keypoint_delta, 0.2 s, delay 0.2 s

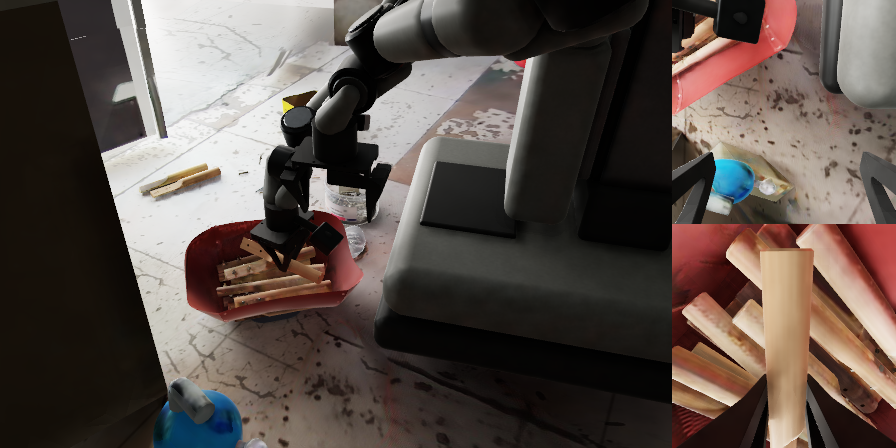R -96 678 802, 0 100 2, -52 1 -85, 20. L -3 466 665, 2 100 2, 96 -1 -28, 89. Camera 762, -1 59 80, 100 1 0

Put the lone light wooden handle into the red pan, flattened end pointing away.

R500500495488501478510499512 L500500500500500500500500500
